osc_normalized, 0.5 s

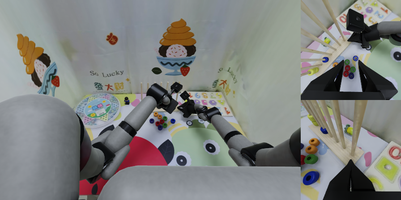R 617 -114 23, 55 58 -60, 72 -69 0, 0. L 536 -45 131, 41 -40 -82, -71 -71 0, 39. Base. Camera 64 58 674, 69 1 -72, 1 -100 0

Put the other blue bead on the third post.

[-0.001, 0.002, 0.000, 0.000, 0.000, 0.000, 1.00, -0.048, -0.122, -0.339, 0.000, 0.006, 0.003, 0.11, 0.000, 0.000, 0.000]
